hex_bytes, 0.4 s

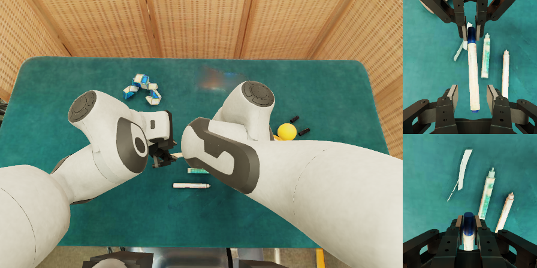R 29 742 241, -26 96 -4, 13 -1 -99, 14. L -80 712 230, 41 91 4, 9 0 -100, 38. Camera 858, 1 93 37, 100 -1 0

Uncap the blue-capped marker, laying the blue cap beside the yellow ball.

8488097EB8147FD86AFFF83B80081D7F77EF7E68E1
